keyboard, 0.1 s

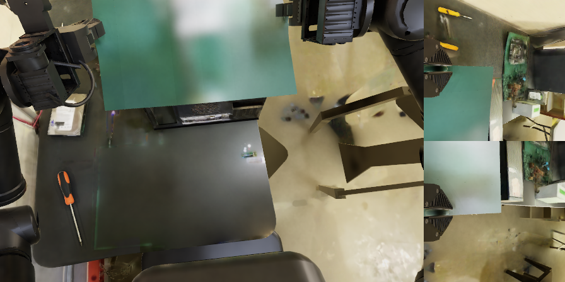R 170 501 480, -7 74 67, 99 -1 12, 9. L -262 496 428, -7 60 80, 99 -4 12, 9. Camera 817, 0 95 32, 100 0 0

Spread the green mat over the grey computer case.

R> f8 w11 k3 x9 L> a1 f8 w12 k3 x9
